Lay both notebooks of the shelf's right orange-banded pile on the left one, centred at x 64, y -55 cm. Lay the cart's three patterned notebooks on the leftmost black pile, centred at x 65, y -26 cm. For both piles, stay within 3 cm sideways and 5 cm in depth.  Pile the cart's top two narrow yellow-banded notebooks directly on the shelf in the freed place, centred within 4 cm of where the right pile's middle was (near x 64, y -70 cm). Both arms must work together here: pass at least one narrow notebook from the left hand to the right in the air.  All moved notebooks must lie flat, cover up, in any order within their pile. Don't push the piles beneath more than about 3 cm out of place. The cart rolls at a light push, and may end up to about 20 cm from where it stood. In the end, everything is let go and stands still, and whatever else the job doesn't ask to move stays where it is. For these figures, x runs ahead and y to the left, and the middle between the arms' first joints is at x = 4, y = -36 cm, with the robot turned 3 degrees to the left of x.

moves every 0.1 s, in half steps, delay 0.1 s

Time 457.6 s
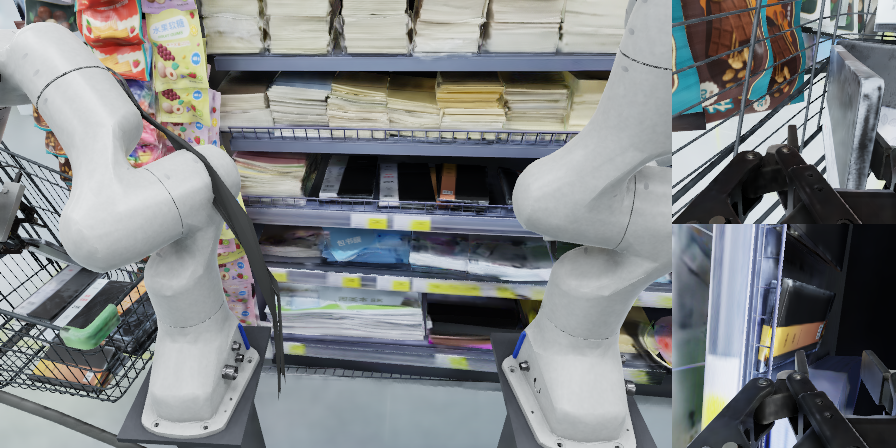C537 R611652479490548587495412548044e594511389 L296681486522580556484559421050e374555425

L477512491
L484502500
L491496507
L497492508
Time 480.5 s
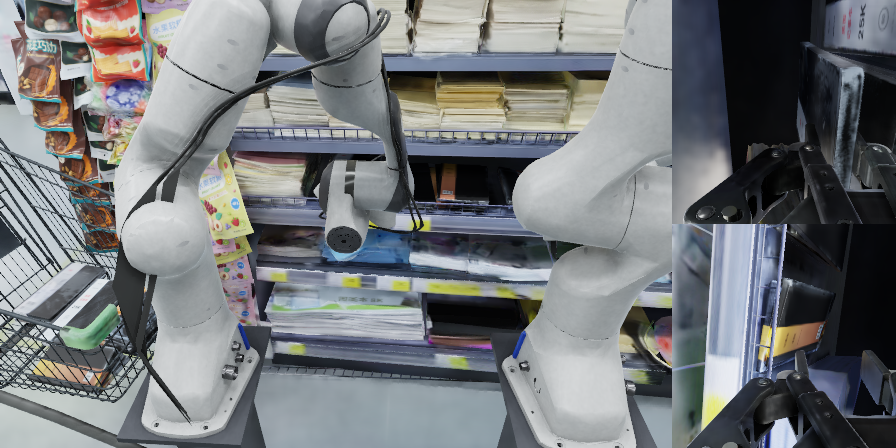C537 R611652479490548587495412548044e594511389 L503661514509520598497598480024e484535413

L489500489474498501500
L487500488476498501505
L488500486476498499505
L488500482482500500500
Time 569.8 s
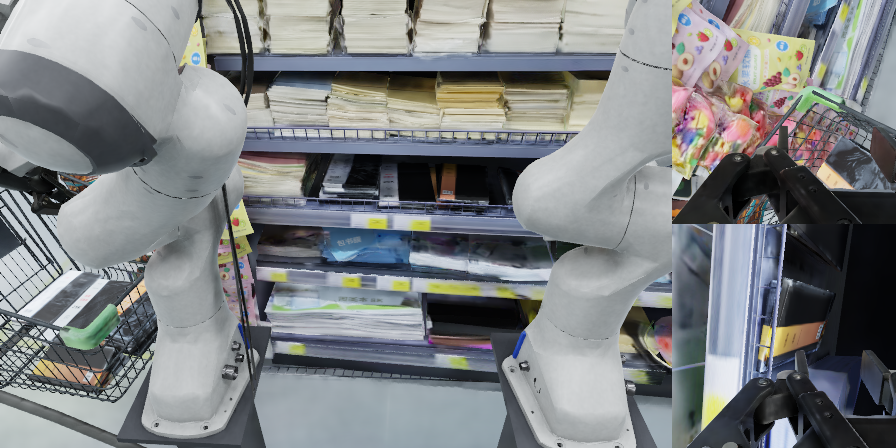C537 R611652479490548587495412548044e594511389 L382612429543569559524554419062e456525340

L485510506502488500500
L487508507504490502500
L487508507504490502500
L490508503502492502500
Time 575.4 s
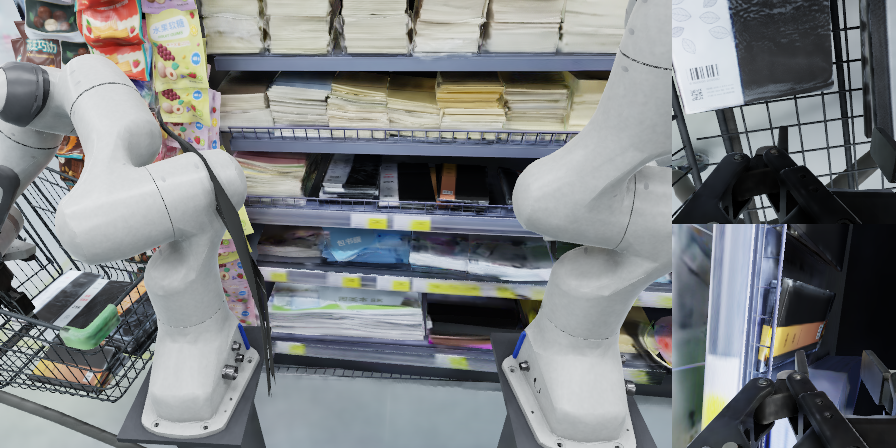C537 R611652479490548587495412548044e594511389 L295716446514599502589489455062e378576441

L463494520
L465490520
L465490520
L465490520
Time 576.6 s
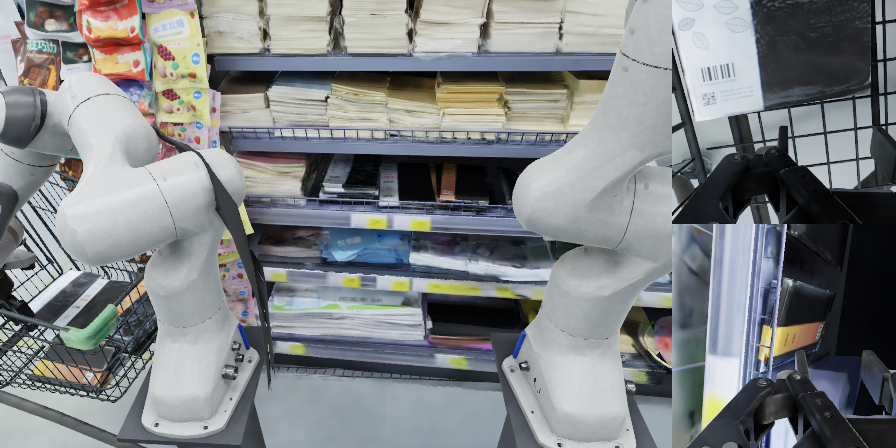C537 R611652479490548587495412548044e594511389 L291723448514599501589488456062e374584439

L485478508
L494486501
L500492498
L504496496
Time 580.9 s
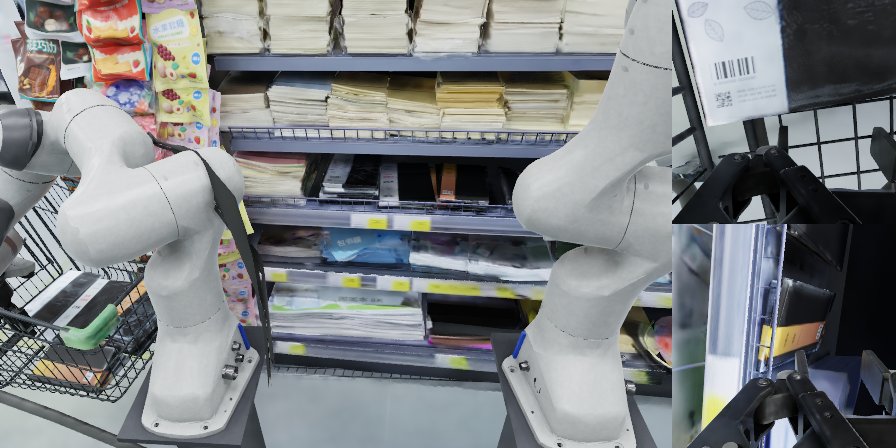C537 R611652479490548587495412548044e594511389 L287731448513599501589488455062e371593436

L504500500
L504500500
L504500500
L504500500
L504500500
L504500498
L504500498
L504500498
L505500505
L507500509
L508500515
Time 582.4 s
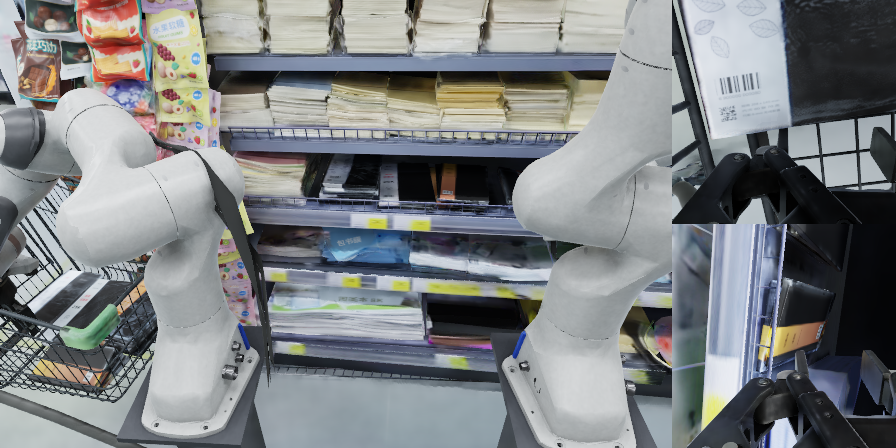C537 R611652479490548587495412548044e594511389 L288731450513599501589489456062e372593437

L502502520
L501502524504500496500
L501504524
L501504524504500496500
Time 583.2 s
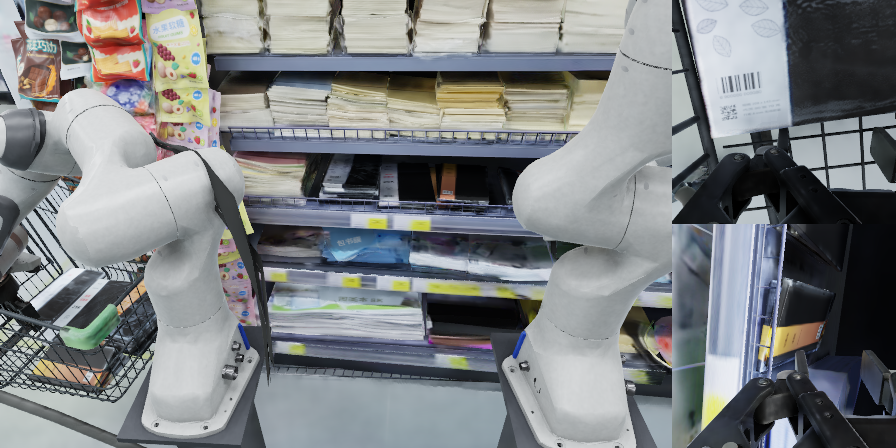C537 R611652479490548587495412548044e594511389 L288731453513599502589489456062e372593437

L502504514
L502504514
L501504512
L501504508
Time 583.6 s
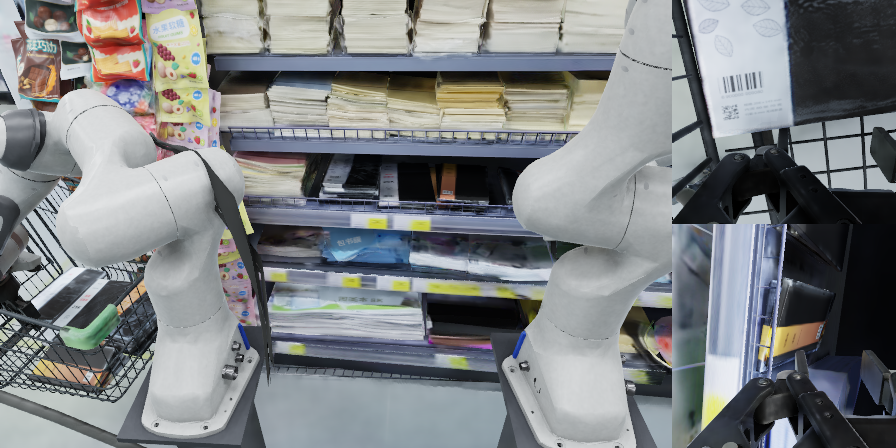C537 R611652479490548587495412548044e594511389 L288731454513599503589490456062e372593437

L501504508
L501504506
L501504506
L501504506
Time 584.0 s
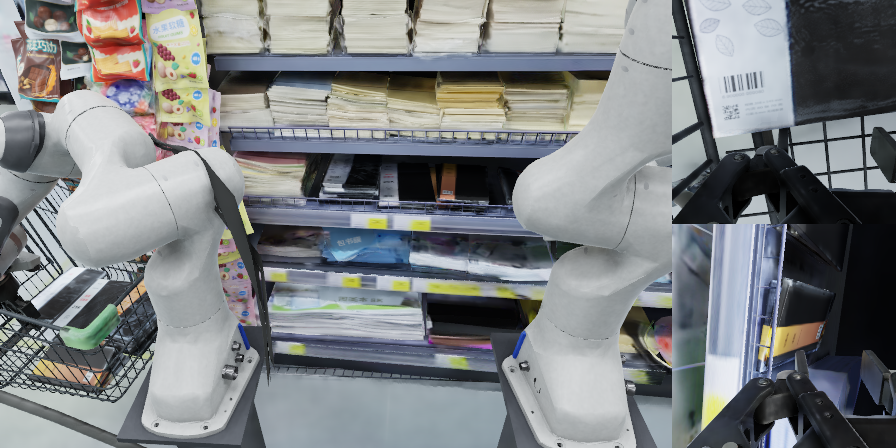C537 R611652479490548587495412548044e594511389 L288731454514599503589489456062e372594436

L501504506
L501504506
L501504506
L501504506
L501504506
L501504506
L503504510
L506504517
L508504521
L509504525
L511504527
L513504530
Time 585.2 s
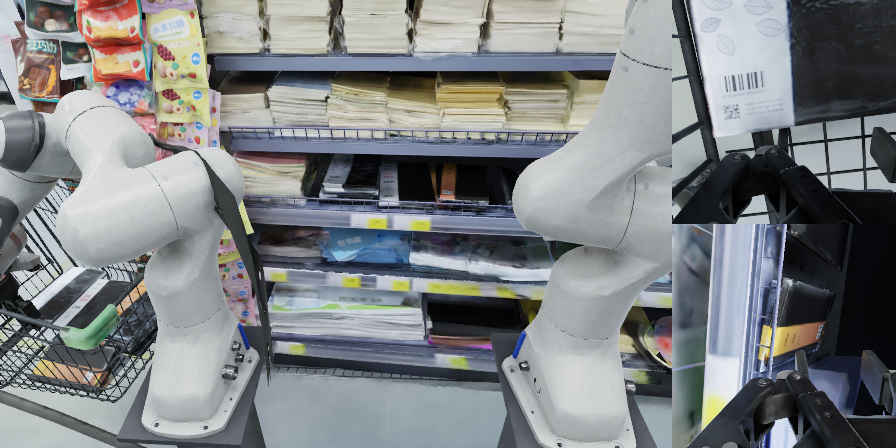C537 R611652479490548587495412548044e594511389 L288731454514599503590489457062e372594436

L513504530
L511504529
L511504529
L511504529
L511504529
L511504529
L511504529
L511504529
L511504529
L511504529
L511504529
L511504529
L511504529
L513500530502502498500
L513496528500500498500
L515492528
L515486526
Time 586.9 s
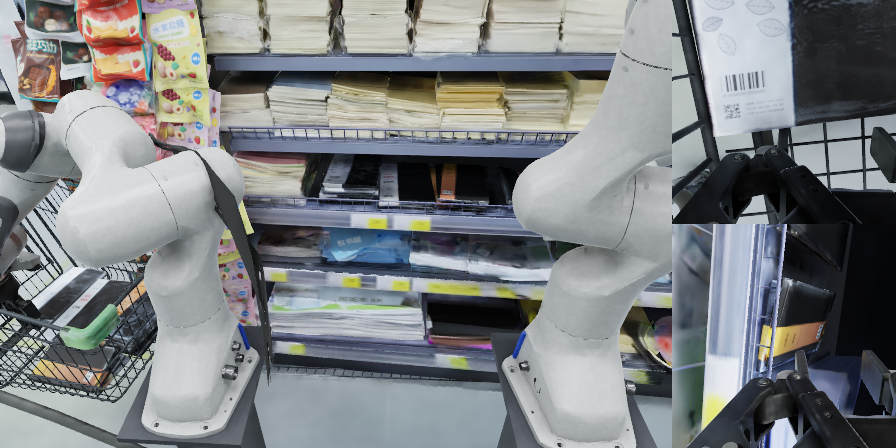C537 R611652479490548587495412548044e594511389 L288731454514599503590489458062e372594437

L517482526502500500500
L517478526504498500500
L517476526510496503500
L517474528517496506500
L519472528525494509500
L519472528531496510500
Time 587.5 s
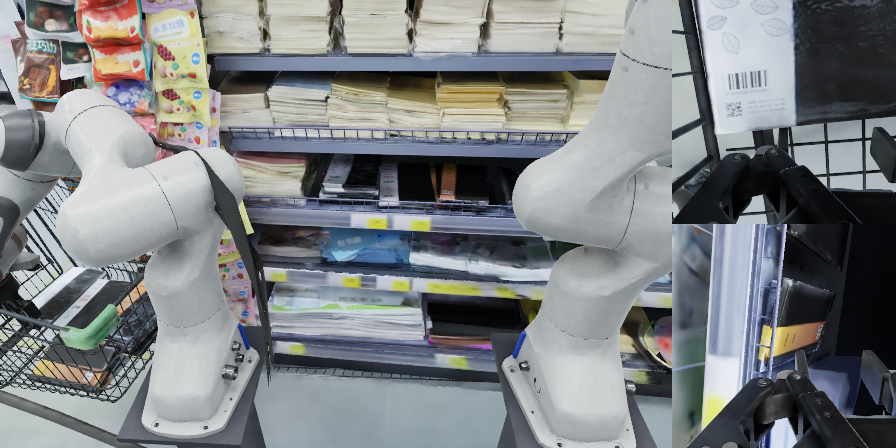C537 R611652479490548587495412548044e594511389 L288730455513599506591491460062e372593436

L521474529535496510500
L521476527537498510500
L523478525531498510500
L500500500500500500500
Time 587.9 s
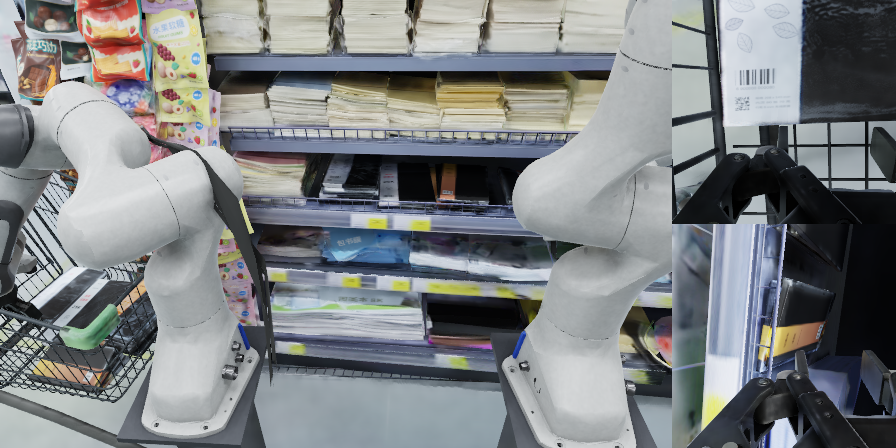C537 R611652479490548587495412548044e594511389 L287730456508598519594499465062e370589434

L500500500500500500500
hold
hold
hold
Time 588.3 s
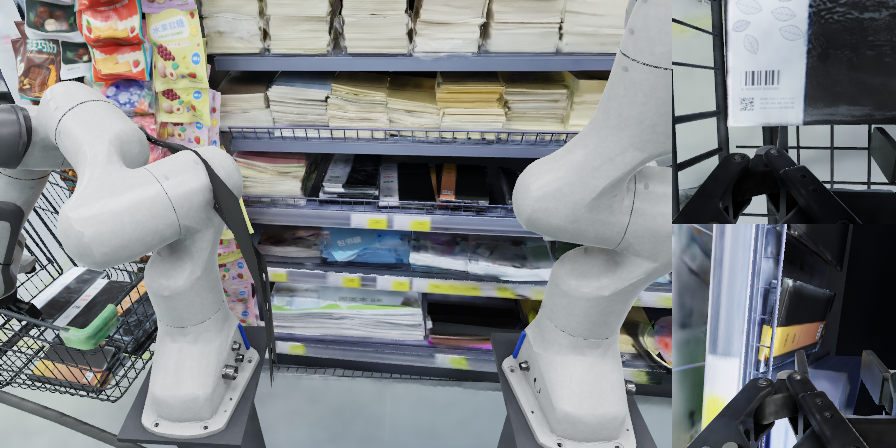C537 R611652479490548587495412548044e594511389 L287729456508597521594500466062e370588434

hold
hold
hold
hold
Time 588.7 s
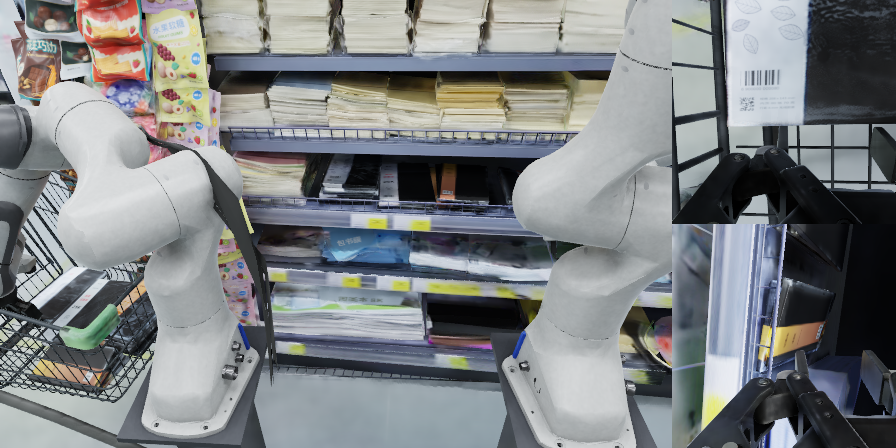C537 R611652479490548587495412548044e594511389 L287730456508598520594500466062e370588434

hold
hold
L503498490495506495500
L502494482489512493500
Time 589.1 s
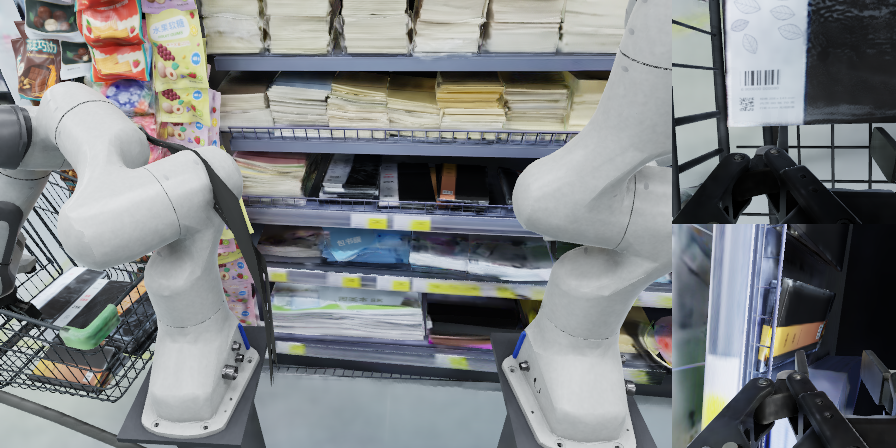C537 R611652479490548587495412548044e594511389 L287730456508598519594499465062e370589434

L504496480481514492500
L502500480475514493500
L498502484474512497500
L494502485476512499500
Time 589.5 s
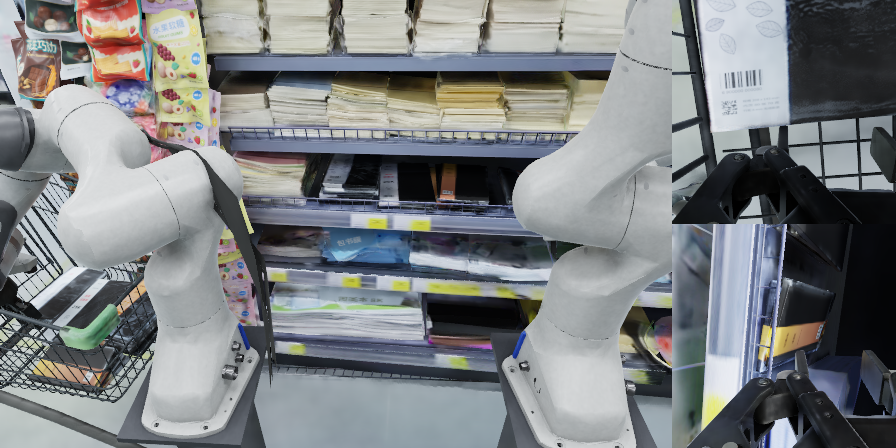C537 R611652479490548587495412548044e594511389 L289730455514598511591491459062e370591435

L495502493484508500500
L496500500492504501500
L497502508
L500502514
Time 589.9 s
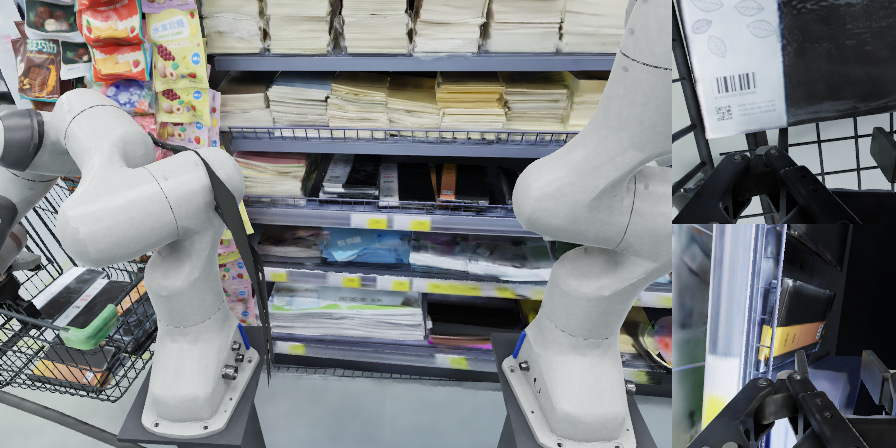C537 R611652479490548587495412548044e594511389 L289730454515599503589488456062e372593436

L502502520
L505504525
L505504527
L505504527
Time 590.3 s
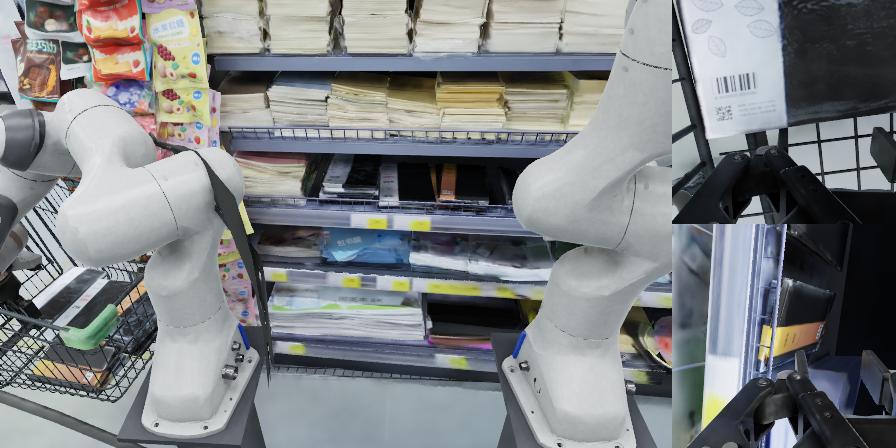C537 R611652479490548587495412548044e594511389 L289730454515599501589487456062e372593437

L505504525
L505502525
L505500527
L505496527
L503494527
L503492527
L503488527
L503486527
L503482527
L503482527
L503480527
L503480527
L503480527
L503480527
L503480527
L503480527
L503480527
L503480527
L503480527
L503480527
L503480527
L503480527
L503480527
L503480527
L505482525
L509486523
L512488522
L516490520
L518492518
L520492516
L522492515
L527490513
L529490511
L531490510
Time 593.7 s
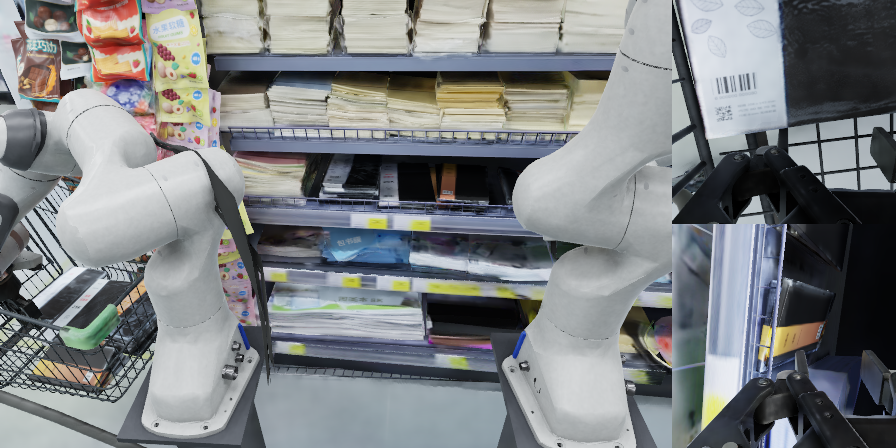C537 R611652479490548587495412548044e594511389 L289730454514599500589487456062e373593437

L533488508
L535486508
L536486506
L536484506
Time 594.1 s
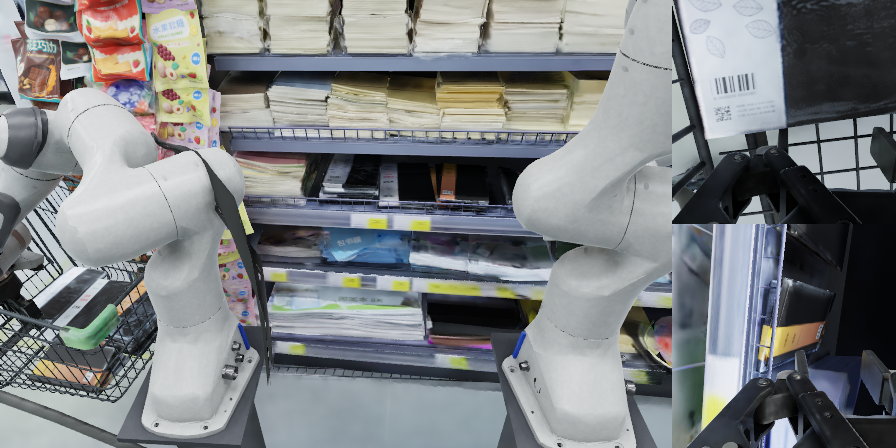C537 R611652479490548587495412548044e594511389 L289730454513599500589488456062e373593438

L536484506504500496500
L533484508504500496500
L531484508506500497500
L531484508506500497500
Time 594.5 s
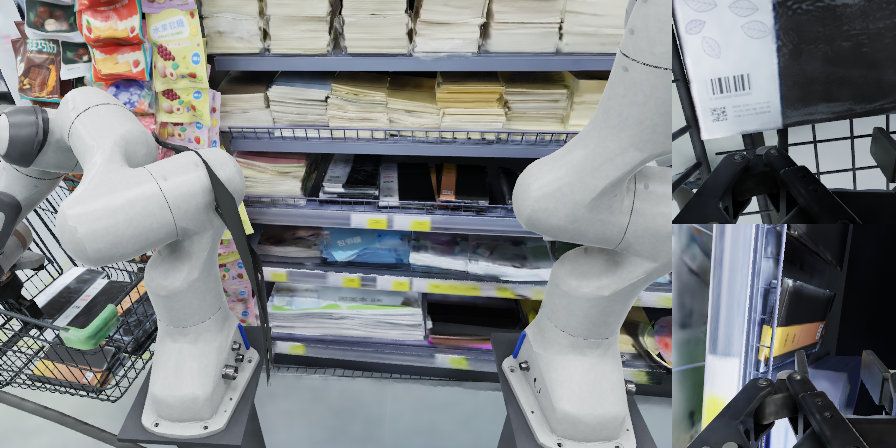C537 R611652479490548587495412548044e594511389 L290730454513599499589488456062e373592438

L531484508506500497500
L529486508506502497500
L525486509506502497500
L521488511504502496500
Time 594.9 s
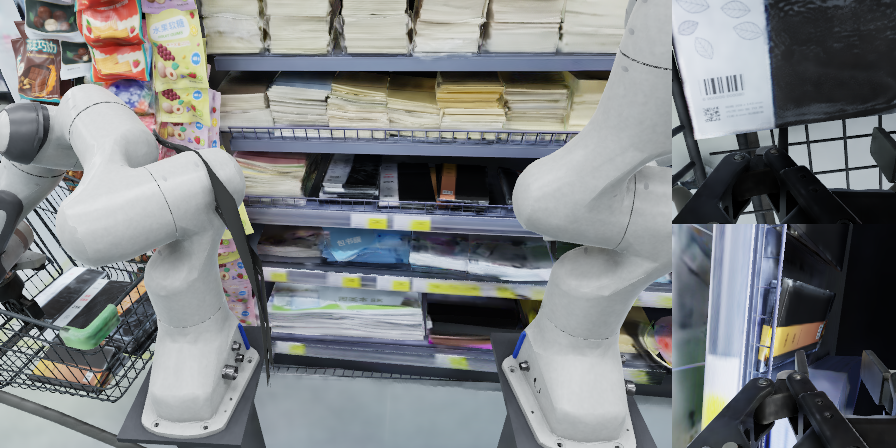C537 R611652479490548587495412548044e594511389 L291730453514599500589488457062e374591439

L521490511504500496500
L519490512
L517492512
L514494514
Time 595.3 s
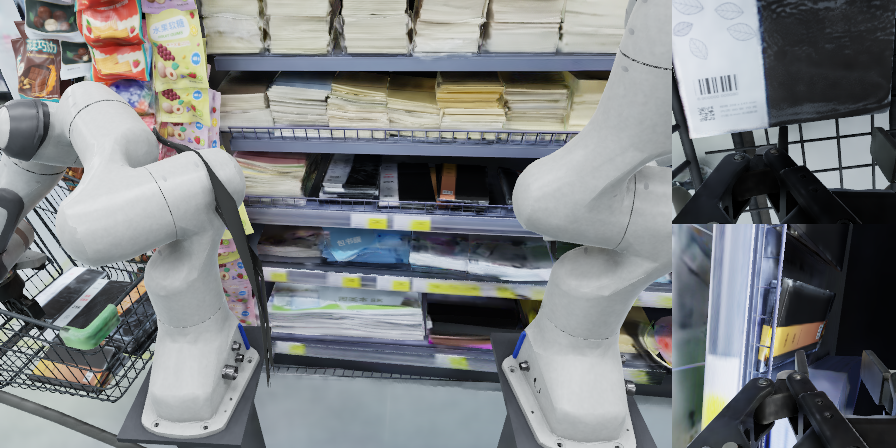C537 R611652479490548587495412548044e594511389 L292729453514599500589488457062e374590439

L512496514
L512498514
L511498513
L511498513
L511498513
L511498513
L511498513
L511498513
L511498513
L511498513
L505500505502498498500
L500504498500492500500
L494506497498482502500
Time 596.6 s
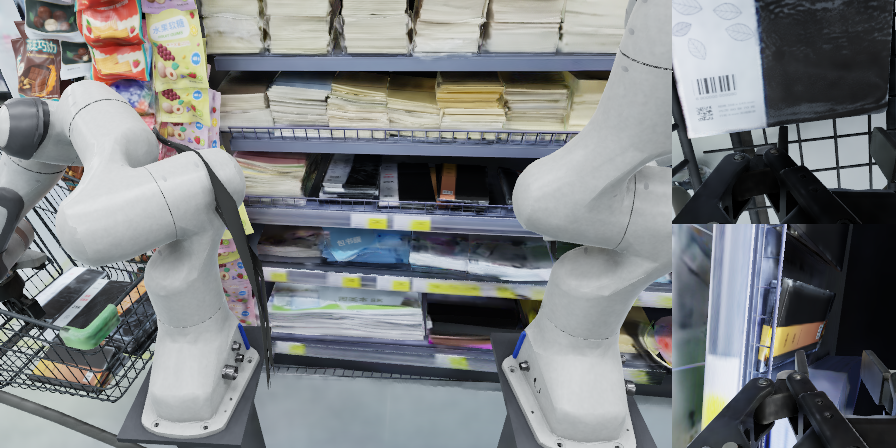C537 R611652479490548587495412548044e594511389 L292729453514599500589488457062e374589439

L486506498496474502500
L480508500492464503500
L472508501489460505500
L473508505491468505500
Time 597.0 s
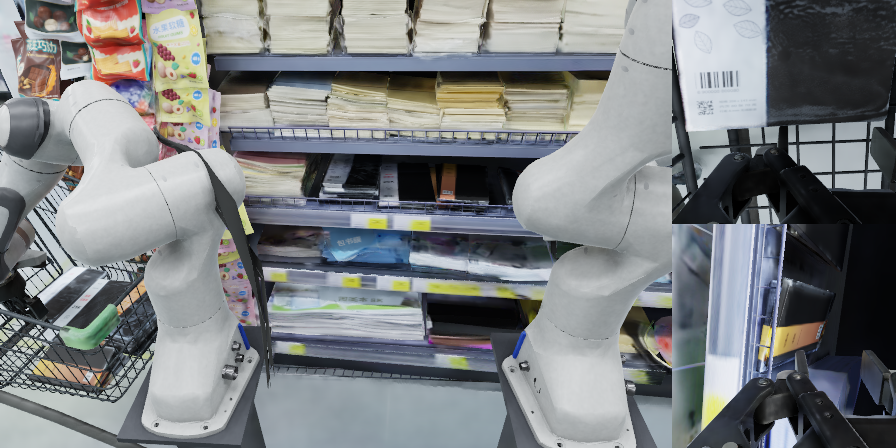C537 R611652479490548587495412548044e594511389 L293729454514599501593487467062e375589440

L473510509493478505500
L476510517496484504500
L479510524496488504500
L479510528496488504500
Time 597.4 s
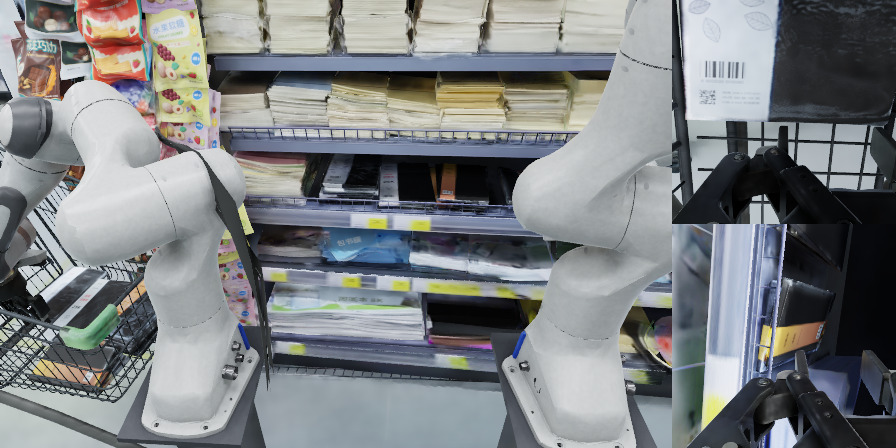C537 R611652479490548587495412548044e594511389 L293729454514599500595487473062e375590440

L480512532498490504500
L484512530498490504500
L486510531500490502500
L489510529500488502500
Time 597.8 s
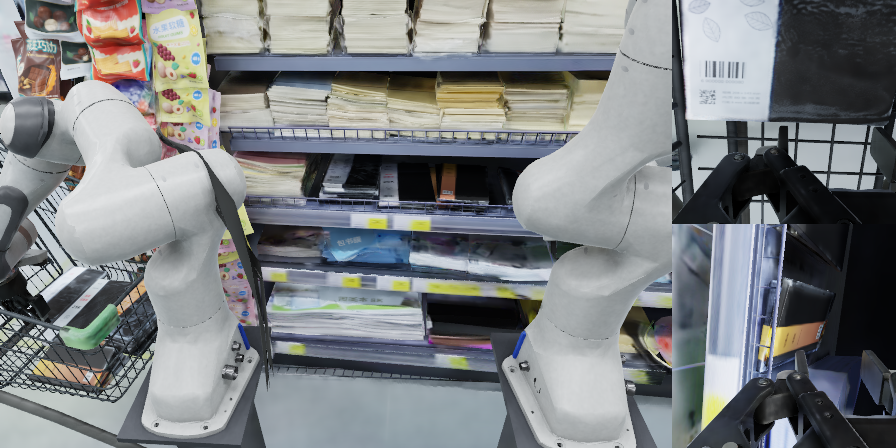C537 R611652479490548587495412548044e594511389 L293729454513599499595487473062e376590441

L493510527500488502500
L495510528500488502500
L497510526500488502500
L501510526500488502500
L503508525500488502500
L505508525500488502500
L505508525500488502500
L503508525500488502500
L503508525500488502500
L503508525500488502500
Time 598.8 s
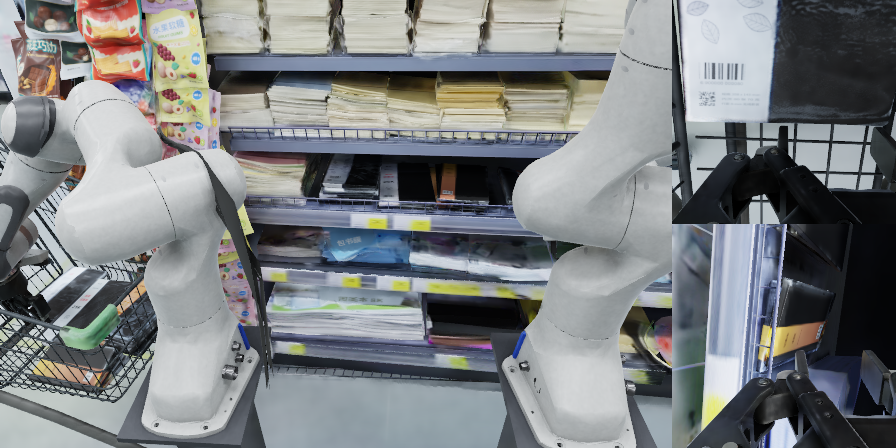C537 R611652479490548587495412548044e594511389 L293729454513599498595487473062e376590441

L503508525500488502500
L503508525502488502500
L501508524502488502500
L501508524502488502500
L501508524502488502500
L501508524502488502500
L501508524502488502500
L501508524502488502500
L501508524502488502500
L501508524502488502500
L499506512500484502500
L496504500500480502500
L491504493500480502500
L486504486500482502500
L475506489500484502500
L467506492500486502500
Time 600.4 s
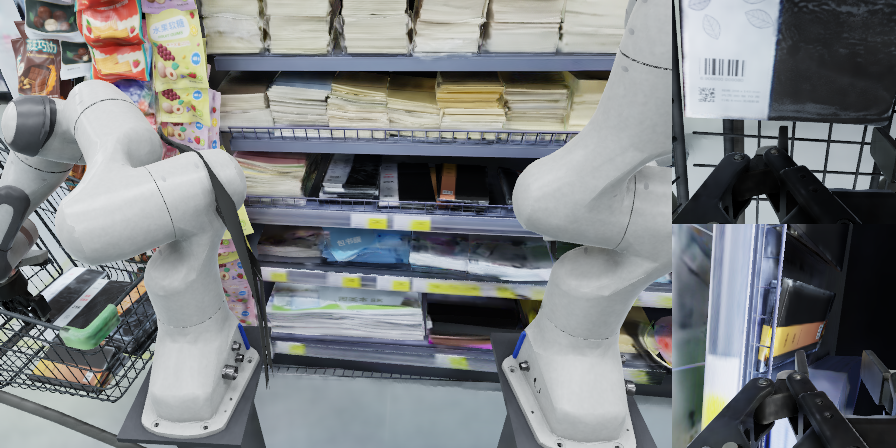C537 R611652479490548587495412548044e594511389 L293729453513599499596487476062e376590441

L460508495500488502500
L452510496500488502500
L452510498500488502500
L456512499498490502500
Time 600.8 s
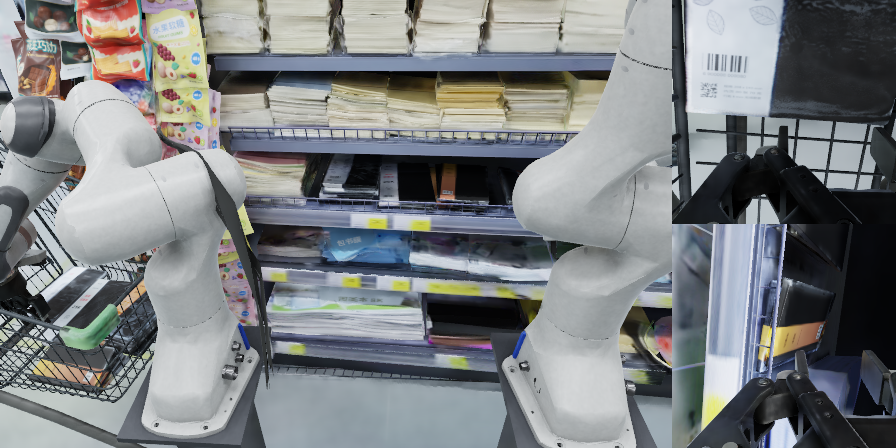C537 R611652479490548587495412548044e594511389 L293729453513599500596487477062e376590441

L459512503498490504500
L465512506498490504500
L466512512498490504500
L470512517498490504500
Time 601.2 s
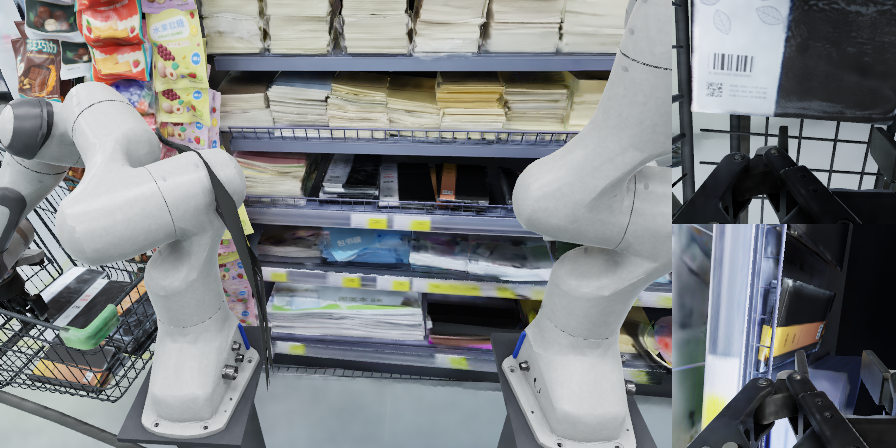C537 R611652479490548587495412548044e594511389 L292729454514599500596486477062e375590440

L470514519498490504500
L473514525498490504500
L474514529498490504500
L476514531498490504500
L476514531498490504500
L476514531498490504500
L476514531498490504500
L476514531498490504500
L476514531498490504500
L476514531498490504500
L476514531498490504500
L476514531498490504500
L476514531498490504500
L476514531498490504500
L476514531498488504500
L476514531500488504500
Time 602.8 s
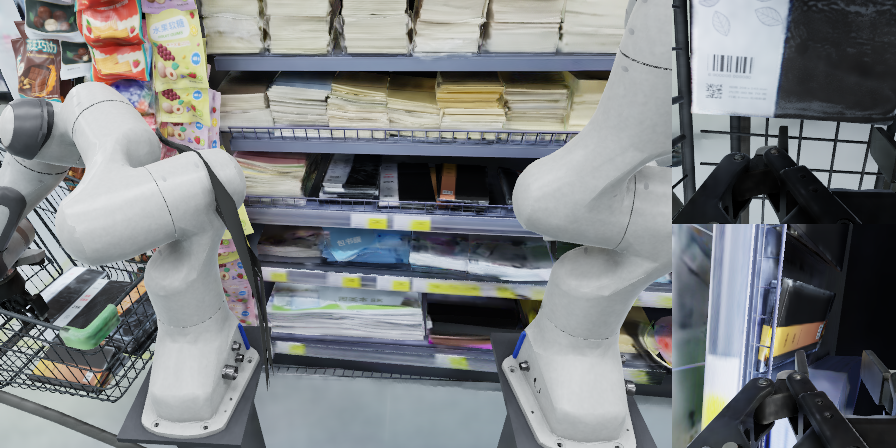C537 R611652479490548587495412548044e594511389 L292729454514599499596486477062e375590440

L476514531500488504500
L500500500500500500500
hold
hold
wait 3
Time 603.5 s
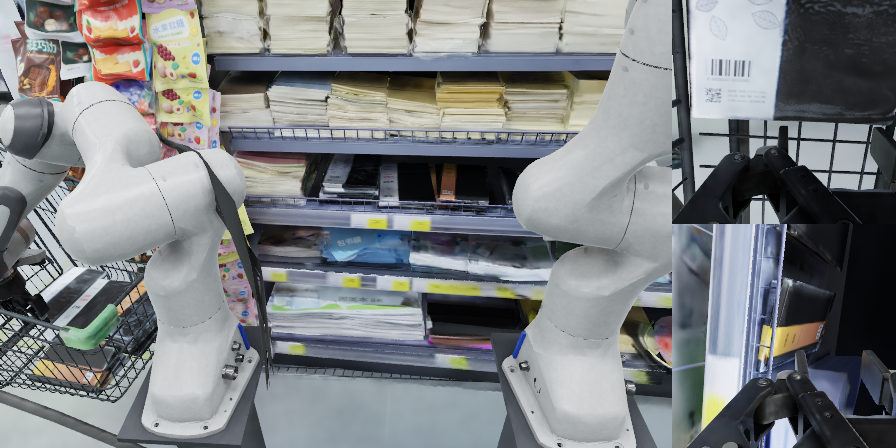C537 R611652479490548587495412548044e594511389 L292729454514599499596486475062e375590440

hold
L496500496502494502500
L495500491504494504500
L489502489504492504500
L483502488504490504500
L477506489502488504500
L471506491502488504500
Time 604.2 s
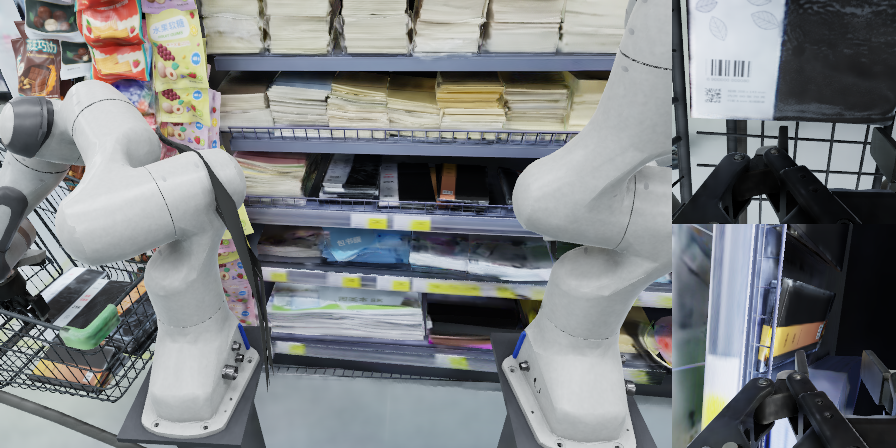C537 R611652479490548587495412548044e594511389 L293729453514599500596487476062e375590440

L467508492500488504500
L463510494500486504500
L456510495500486504500
L456512497500486504500
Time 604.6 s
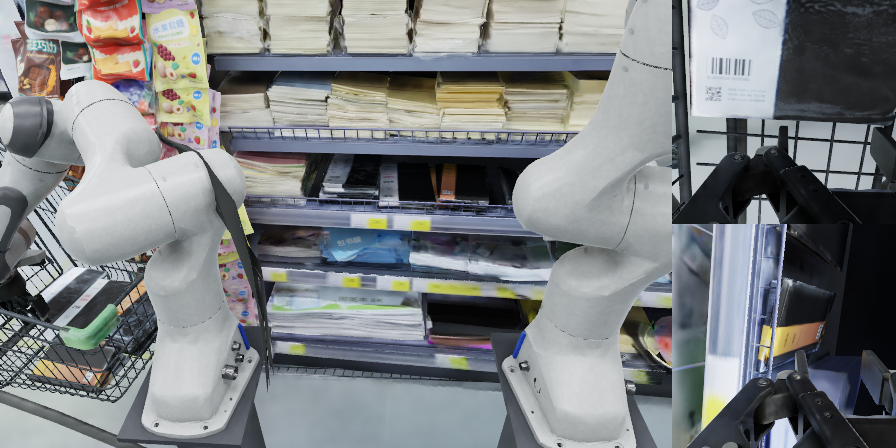C537 R611652479490548587495412548044e594511389 L293729453514599501596487477062e375590440

L458512497500488504500
L462514499498488504500
L462514498498490504500
L464514498498490504500
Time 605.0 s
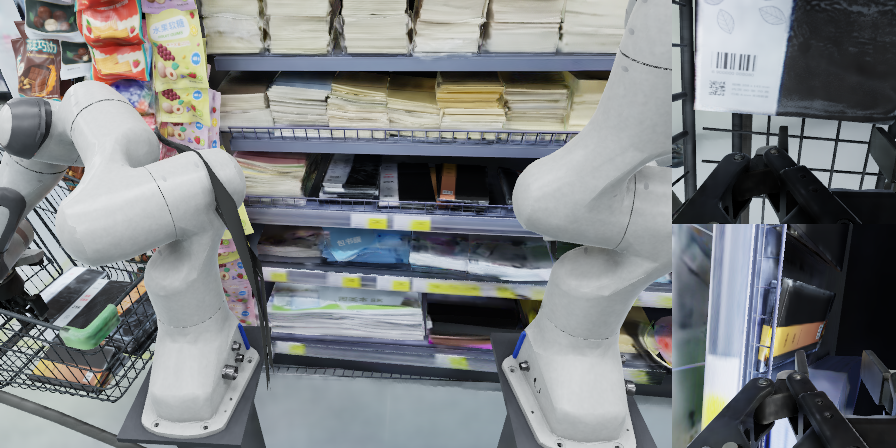C537 R611652479490548587495412548044e594511389 L292728454513599501597487478062e375590440

L464512498498490504500
L464512498498490504500
L464512498498490504500
L464512498498490504500
L464512498498490504500
L464512498498490504500
L464512498498490504500
L464512498498490504500
L464512498498490504500
L464512498498490504500
L464512498498490504500
L470510498499492506500
L474508497499492508500
L480506496501494510500
L480506496501494510500
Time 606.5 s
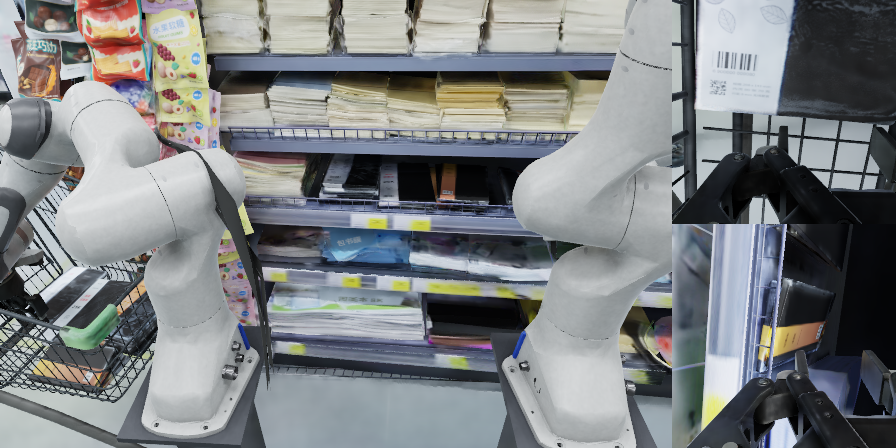C537 R611652479490548587495412548044e594511389 L291729454513599501597488478062e375590440

L480504496500496514500
L480500496502500516500
L480498496502500516500
L482496496502500516500
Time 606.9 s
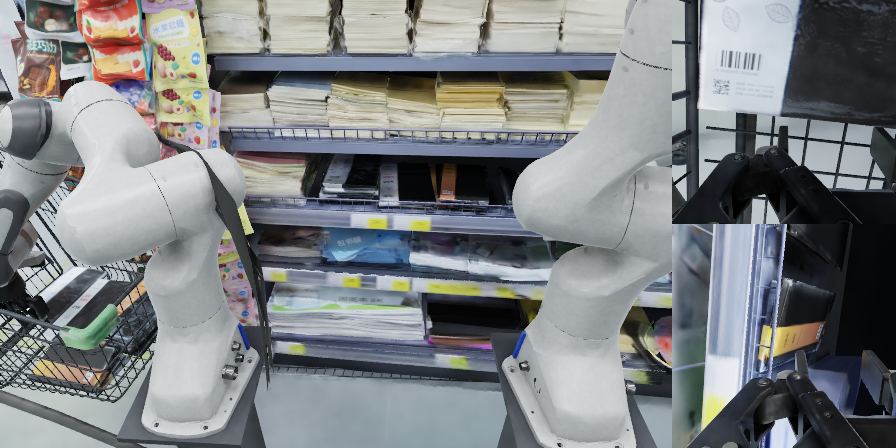C537 R611652479490548587495412548044e594511389 L291730454509600502597491479062e375590440

L484492496501500512500
L484494496501500510500
L484494496501500508500
L484494496501500508500
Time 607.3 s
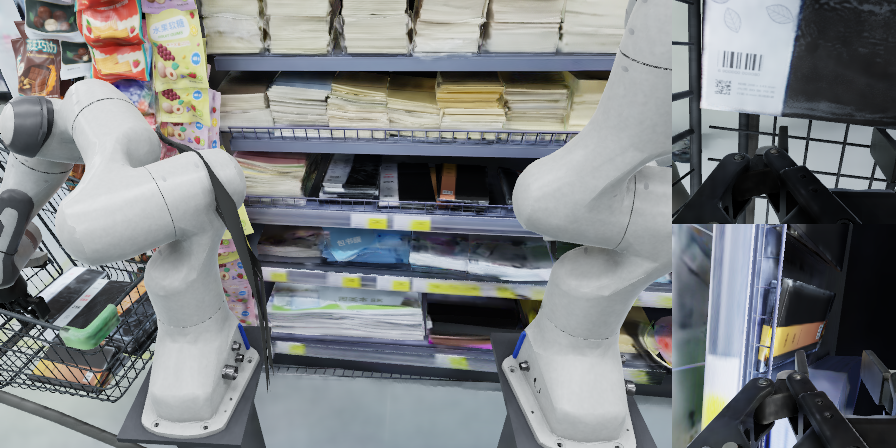C537 R611652479490548587495412548044e594511389 L291730454506600502598494479062e376589441

L484494496501498506500
L484494496501500506500
L487494494
L491496493
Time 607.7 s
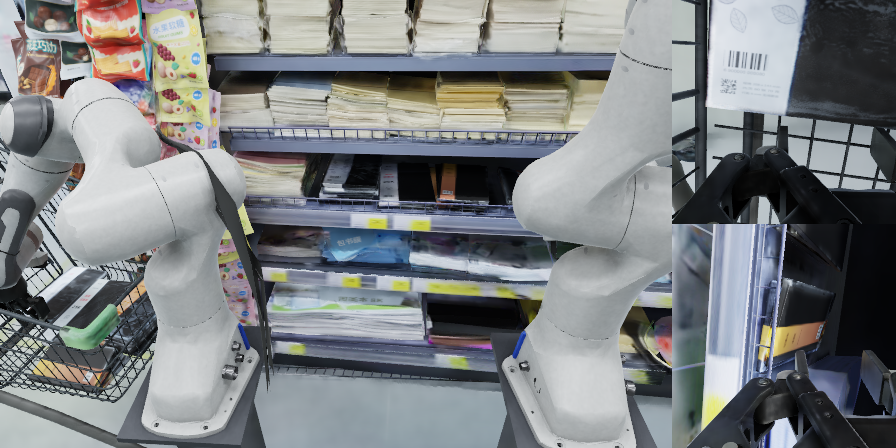C537 R611652479490548587495412548044e594511389 L290730454504600503598497479062e376589441

L495496493
L497496492
L497496492
L499498492
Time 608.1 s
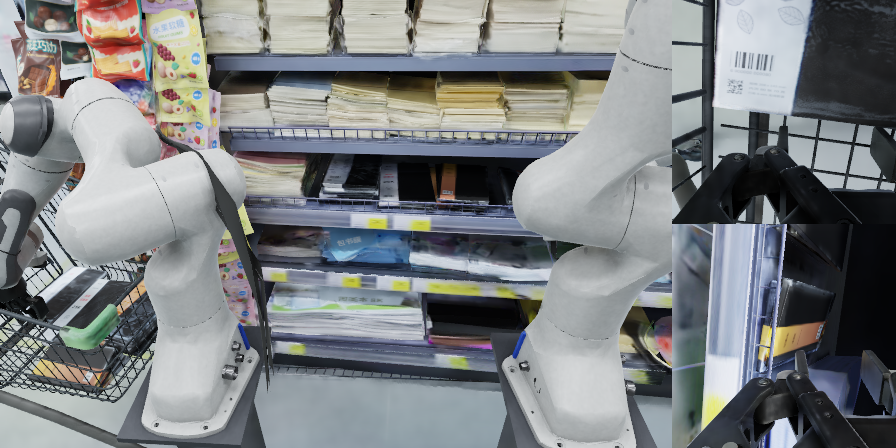C537 R611652479490548587495412548044e594511389 L289729454503600503598498479062e376589441

L499498492
L501500492
L501502494
L500502496
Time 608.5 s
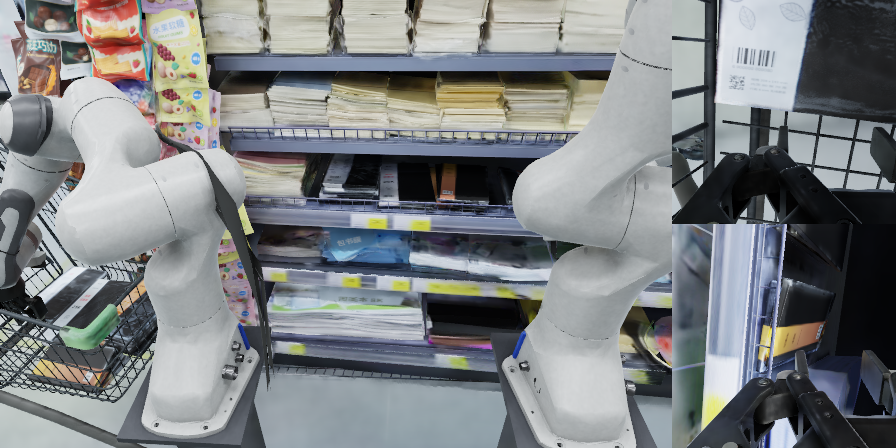C537 R611652479490548587495412548044e594511389 L289729454503600504598498479062e376588441

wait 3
L504502504
L505502511
L506502517
L507502523498498500500
L507500525
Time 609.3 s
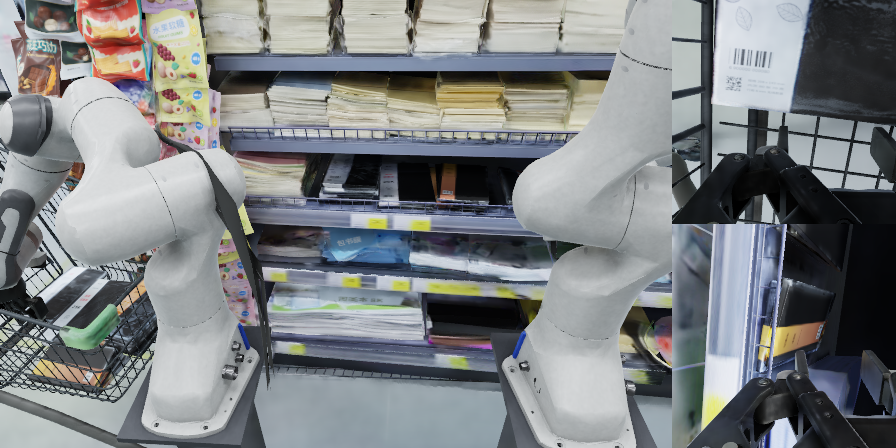C537 R611652479490548587495412548044e594511389 L289729454503600504598498479062e376588441

L507500525
L509500525
L511500523498494498500
L514500522498494498500
L516500522498492498500
L520500520496492496500
L522500519496492496500
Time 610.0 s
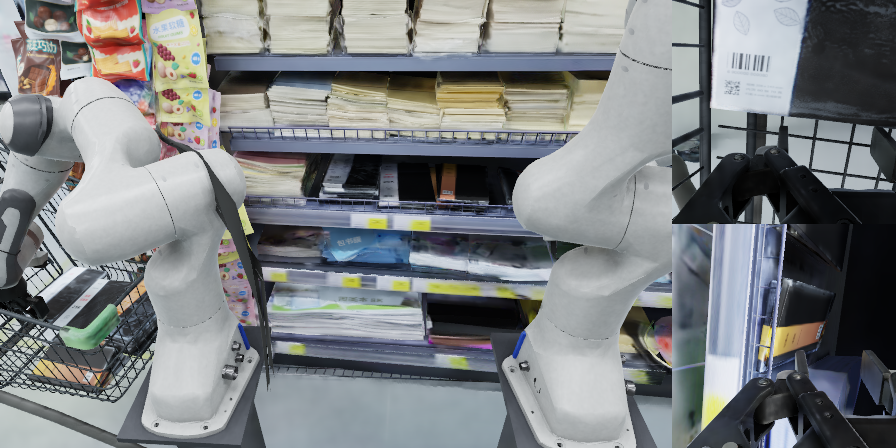C537 R611652479490548587495412548044e594511389 L289729454503600503598497478062e376588441

L526500519496492496500
L528500517497492494500
L528500515497490494500
L528500515497490494500
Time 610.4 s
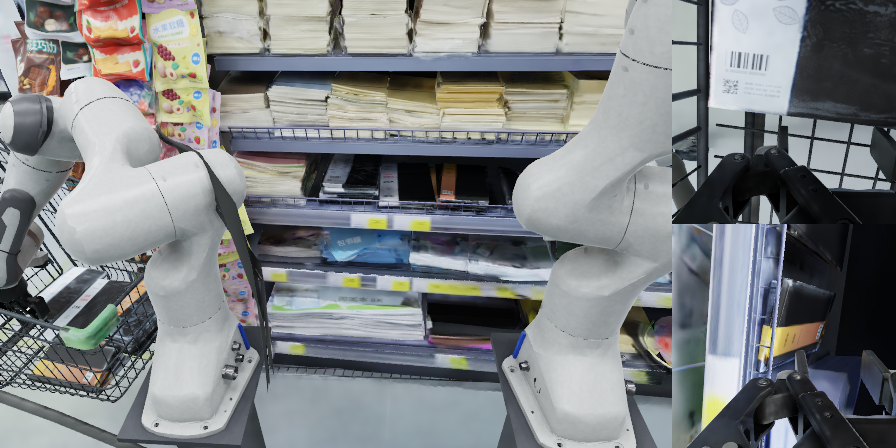C537 R611652479490548587495412548044e594511389 L290729454504600503598497479062e376588441

L526498517497492494500
L526498517497492494500
L524498519499494494500
L524498519499494494500
